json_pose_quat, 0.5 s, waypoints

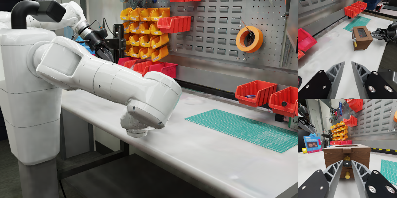R 461 -66 104, 80 59 1, 59 -80 -4, 23. L 488 237 222, 34 -58 -74, -86 -51 0, 18. Camera -434 -978 471, 67 69 -28, 72 -70 0
{"right": {"position": [0.461, -0.066, 0.104], "rotation": [0.234, -0.673, -0.208, -0.670], "gripper": 0.023}, "left": {"position": [0.488, 0.237, 0.222], "rotation": [0.178, 0.811, -0.462, 0.312], "gripper": 0.018}}

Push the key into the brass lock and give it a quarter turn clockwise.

{"right": {"position": [0.460, -0.066, 0.104], "gripper": 0.038}, "left": {"position": [0.488, 0.237, 0.221], "rotation": [0.177, 0.811, -0.462, 0.312]}}
